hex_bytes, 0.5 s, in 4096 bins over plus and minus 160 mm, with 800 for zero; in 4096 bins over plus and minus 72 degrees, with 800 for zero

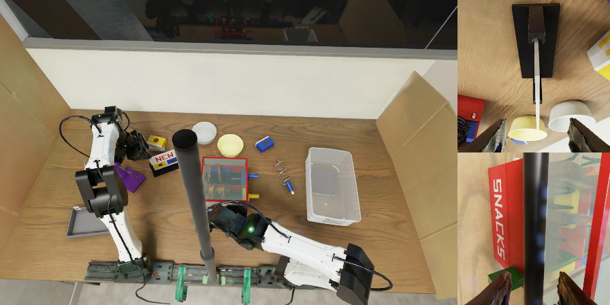R 27 850 296, -13 80 59, 1 -60 80, 34. L -309 850 541, 39 91 17, -40 0 92, 44. Camera 1008, 2 84 54, 100 -2 0

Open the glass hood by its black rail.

7FC7F5802807809800ABF80080080080080080083A
